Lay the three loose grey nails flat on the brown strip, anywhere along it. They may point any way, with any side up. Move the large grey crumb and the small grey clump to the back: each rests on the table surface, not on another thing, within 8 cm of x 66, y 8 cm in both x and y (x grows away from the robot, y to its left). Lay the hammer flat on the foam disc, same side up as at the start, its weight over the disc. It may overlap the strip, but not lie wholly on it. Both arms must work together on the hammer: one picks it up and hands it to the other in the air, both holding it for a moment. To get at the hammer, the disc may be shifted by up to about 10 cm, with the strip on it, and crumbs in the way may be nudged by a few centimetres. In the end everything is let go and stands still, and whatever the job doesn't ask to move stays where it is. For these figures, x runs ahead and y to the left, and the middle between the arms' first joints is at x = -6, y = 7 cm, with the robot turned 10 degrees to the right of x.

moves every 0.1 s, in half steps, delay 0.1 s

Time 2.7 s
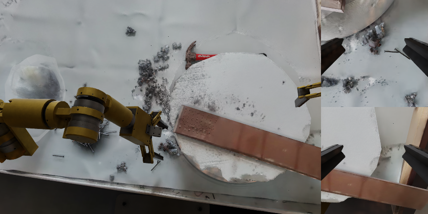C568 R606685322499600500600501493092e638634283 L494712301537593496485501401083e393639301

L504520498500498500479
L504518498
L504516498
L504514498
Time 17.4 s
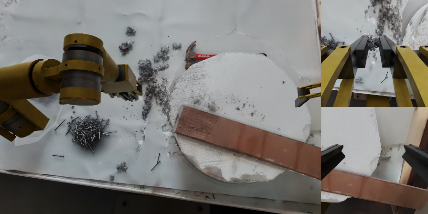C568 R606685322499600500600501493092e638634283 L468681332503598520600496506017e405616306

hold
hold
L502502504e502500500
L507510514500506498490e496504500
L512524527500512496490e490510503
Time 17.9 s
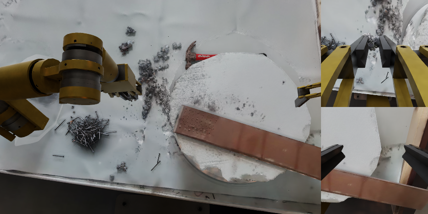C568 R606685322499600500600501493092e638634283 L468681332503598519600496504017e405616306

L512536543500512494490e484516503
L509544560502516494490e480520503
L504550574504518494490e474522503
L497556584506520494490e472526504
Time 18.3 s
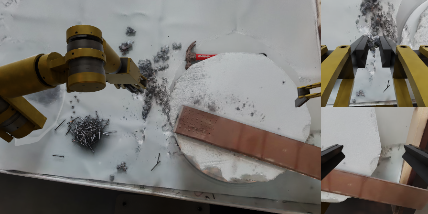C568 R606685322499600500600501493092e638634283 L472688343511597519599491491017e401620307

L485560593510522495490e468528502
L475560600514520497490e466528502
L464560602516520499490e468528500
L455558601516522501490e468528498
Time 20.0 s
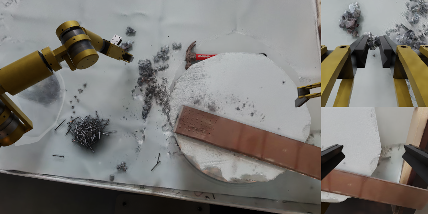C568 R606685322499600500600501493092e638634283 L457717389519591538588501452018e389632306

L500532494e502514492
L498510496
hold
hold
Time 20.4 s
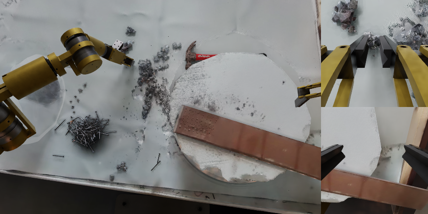C568 R606685322499600500600501493092e638634283 L456721388519591537588501452018e390634304

hold
L500500500500500500519
L500500500500500500519
L500500500500500500517
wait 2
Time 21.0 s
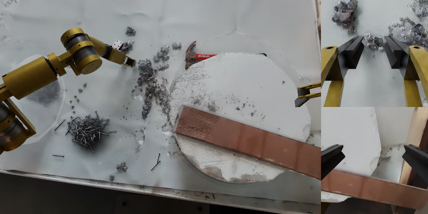C568 R606685322499600500600501493092e638634283 L456721388519591537588501452035e390634304

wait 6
L498492496e490500503
L493470486496498498500e476490509
L482444473490498497500e459480518
L470420464490500497500e445470523
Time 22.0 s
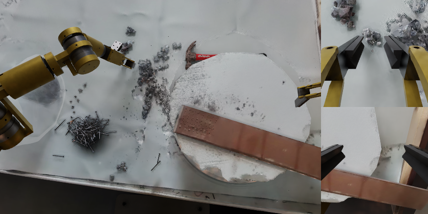C568 R606685322499600500600501493092e638634283 L455716384520592533588498453035e385632306

L460408458490502499500e435466524
L451406453492504500500e437462520
L449412455494504502500e441464515
L450430463496504504500e451470511
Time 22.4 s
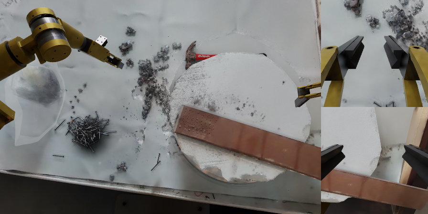C568 R606685322499600500600501493092e638634283 L445698372520595525587495451035e374626310

L467456480e468482506
L486482495e486494501
L498496500
hold
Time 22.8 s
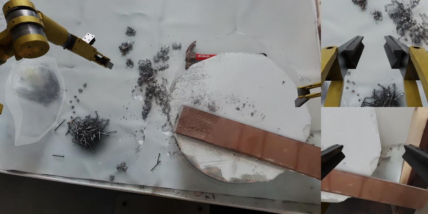C568 R606685322499600500600501493092e638634283 L441693369519595525587496450035e368623311

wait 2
L490504493498500500500e492502498
L464520468494504504500e470508496
L431538440490506509500e443516487
L401552411487508513500e419524478
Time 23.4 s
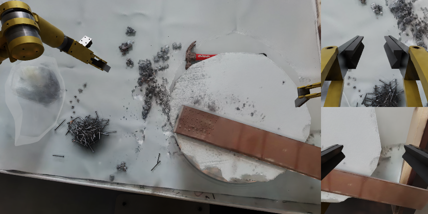C568 R606685322499600500600501493092e638634283 L437694365518596522586496449035e364624310

L378558387483510515500e402524469
L365556373483512517500e396520462
L363550369483512519500e399516457
L373540377483510517500e413510457
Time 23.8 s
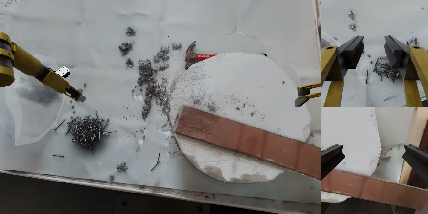C568 R606685322499600500600501493092e638634283 L409707336507599508581499441035e344629303

L398528401487508515500e432504464
L437516439493506510500e459500476
L475506477e481500489
L494500496
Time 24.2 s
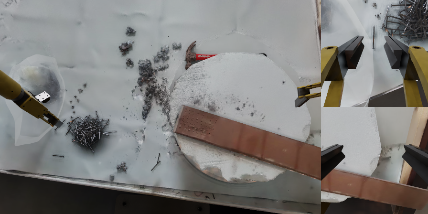C568 R606685322499600500600501493092e638634283 L395711323500600501578501437035e334630298

hold
hold
hold
L500510500500500500486
L500518500500502498486
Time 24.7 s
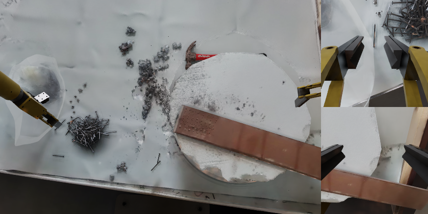C568 R606685322499600500600501493092e638634283 L394711322499600501578501437033e333630298

L498522496500504500491
L498520496
L500518496
L498516498
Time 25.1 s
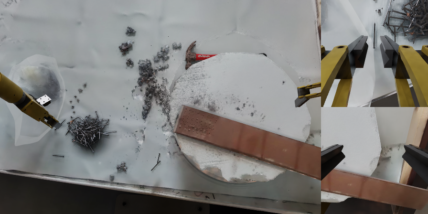C568 R606685322499600500600501493092e638634283 L394715322499600501577501436021e333631297

L498512498
L500510498500502500500e502516492
L500510498e504518492
L502512494
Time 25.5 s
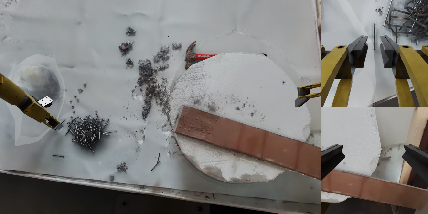C568 R606685322499600500600501493092e638634283 L394718322499600501576501435021e333633296

L500510498498502500500
L500508500
L500508500
L500508498
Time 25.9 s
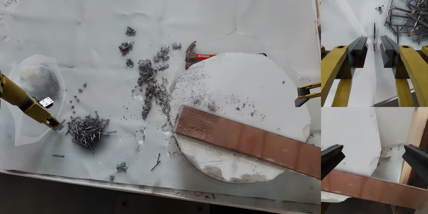C568 R606685322499600500600501493092e638634283 L394720322499600501576501435021e333635295

L500506498
L500506498
L500506500500502500500
L500506498e502514492
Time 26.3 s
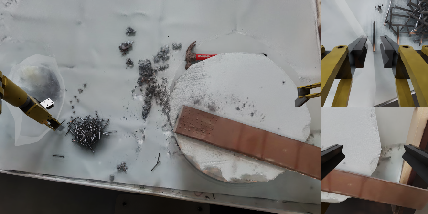C568 R606685322499600500600501493092e638634283 L394721321499600500575501434021e333635295

L500504498e502516492
L502506496
L500506498
L500506500
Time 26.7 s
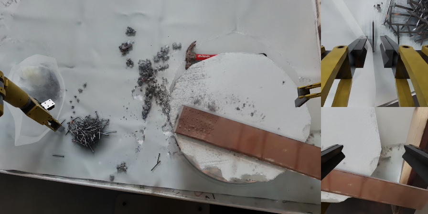C568 R606685322499600500600501493092e638634283 L394722321499600500575501434021e333637294

L500504500
L500504498500502500500
L500506498
L500504500
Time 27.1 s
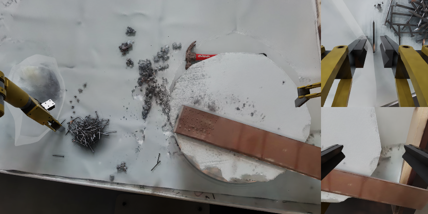C568 R606685322499600500600501493092e638634283 L394723321499600501575501434021e333637294

hold
hold
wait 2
L500500500500500500478
L500500500500500500478
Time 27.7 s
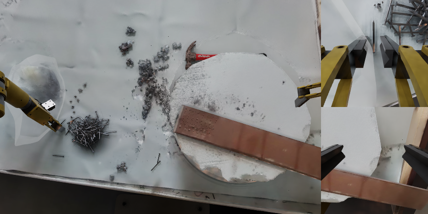C568 R606685322499600500600501493092e638634283 L394723321499600500575501433010e333638293

L500500500500500500490
hold
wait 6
L502482504e500492506
L509432510500496498496e505470522
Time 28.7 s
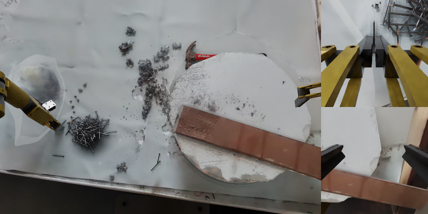C568 R606685322499600500600501493092e638634283 L394722321499600500574501433004e334635295

L513376513e512446537
L511340515502498498496e517426547
L505334510502502498496e517416545
L496354506506504500496e512424533
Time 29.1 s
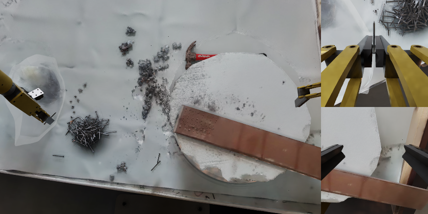C568 R606685322499600500600501493092e638634283 L394693320499600497576499435004e336625301

L494406504506504500496e507450520
L500460506e502478508
L500490504
hold
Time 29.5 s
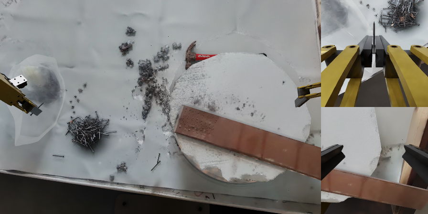C568 R606685322499600500600501493092e638634283 L394681321500600501574501433004e338617305

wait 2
L514502501500498500496e508500504
L550506507498494494496e531502512
L599510513497492488496e557504523
L643516514495488486496e586504529
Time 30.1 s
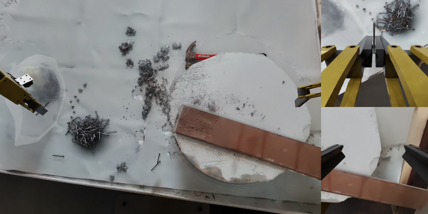C568 R606685322499600500600501493092e638634283 L404682322504600499577496437004e345617307

L679518512495484484496e614502532
L709518506495482482496e634502527
L726520497495482482496e649500516
L736520485497482482496e658496503
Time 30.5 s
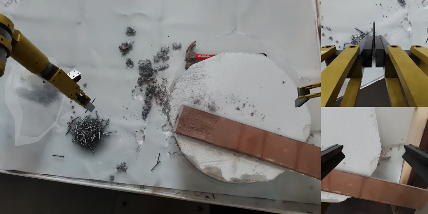C568 R606685322499600500600501493092e638634283 L441686325516599497584485448004e366618312

L735516473499482484496e662492487
L728512463501484486496e661490471
L716508454503486486496e652488458
L693504449503486486496e631488449
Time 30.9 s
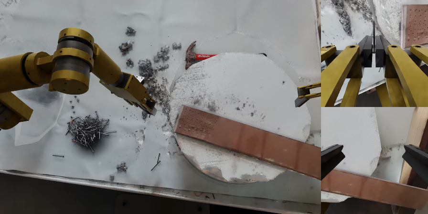C568 R606685322499600500600501493092e638634283 L489689321529596501589474462004e397616308

L665498447505490486496e611488446
L635494450505494488496e589490449
L596494461504496492496e566492458
L557494473502496494496e539494474
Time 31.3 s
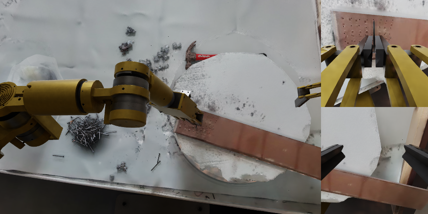C568 R606685322499600500600501493092e638634283 L522689312538592506589466468004e419614299

L521496489e513498489
L504500500
hold
hold
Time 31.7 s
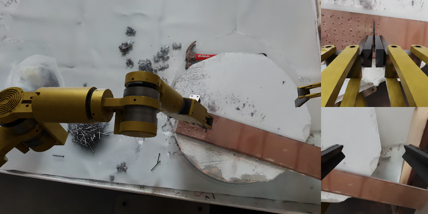C568 R606685322499600500600501493092e638634283 L526688310539592507588465470004e423614296

hold
L500510500e500504498
L500528500e500516496
L500534498e500520494
L498520498e500510496
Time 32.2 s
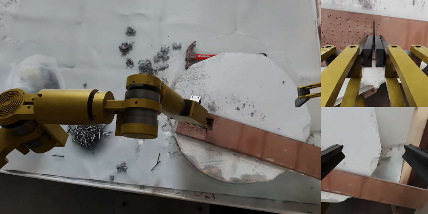C568 R606685322499600500600501493092e638634283 L527691310540591508588464469004e423615295

L498506500
hold
hold
hold
L500500500500500500518
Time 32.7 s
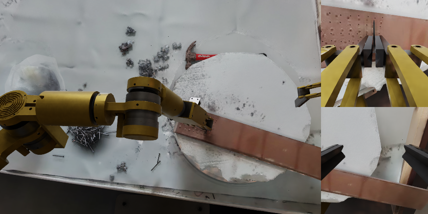C568 R606685322499600500600501493092e638634283 L527692310540591508588464469004e422616295

L500500500500500500518
L500500500500500500515
hold
hold
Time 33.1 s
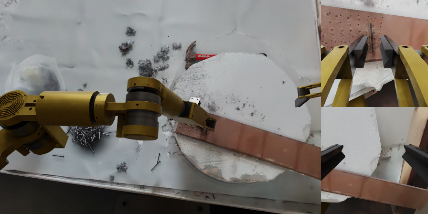C568 R606685322499600500600501493092e638634283 L527692310540591508588464469020e422616295

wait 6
L492460500e496478508
L478384497e487438525
L476366497e485428525
L490426505e493462512
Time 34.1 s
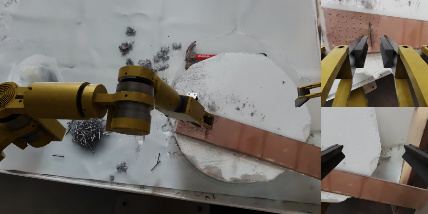C568 R606685322499600500600501493092e638634283 L523675309539592508588465469020e421610298

L498480504
hold
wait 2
L494504500500502502500e498502502
L472516502502510506500e486510509
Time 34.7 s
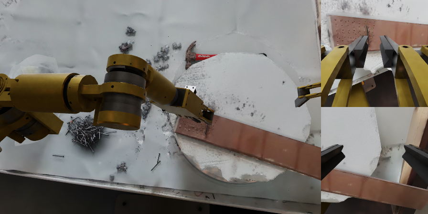C568 R606685322499600500600501493092e638634283 L523673309540591508588465469020e420606299

L442532501505520510500e469520518
L412548501505528516500e453530525
L386558498505534520500e441538527
L362566496505540522500e427544528
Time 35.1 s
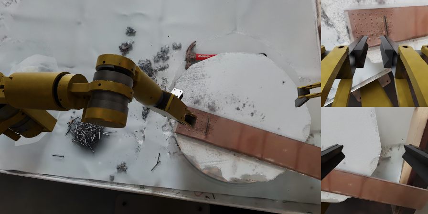C568 R606685322499600500600501493092e638634283 L508681309532595505584475452020e413611303

L339572493505548524500e415550527
L323574488503552526500e407552523
L309572483502554528500e403552515
L302566477500556528500e398552508
